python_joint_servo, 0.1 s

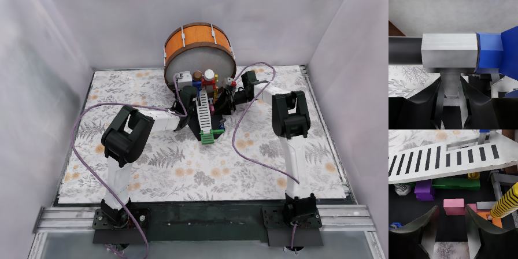R joints 11 144 107 -32 -77 -64, 465 -57 40, -11 97 -22, 99 10 -7, 35. L joints -34 121 72 26 -38 -14, 510 86 88, 94 12 -31, 12 -99 -1, 19. Camera -126 23 853, 51 2 -86, 0 -100 -2
right.servo_j([0.185, 2.519, 1.870, -0.558, -1.350, -1.119])
right.gripper.move(0.035)
left.servo_j([-0.590, 2.119, 1.258, 0.461, -0.669, -0.251])
left.gripper.move(0.019)

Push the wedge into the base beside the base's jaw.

right.servo_j([0.170, 2.533, 1.910, -0.650, -1.354, -1.187])
left.servo_j([-0.585, 2.127, 1.265, 0.475, -0.678, -0.243])
left.gripper.move(0.000)
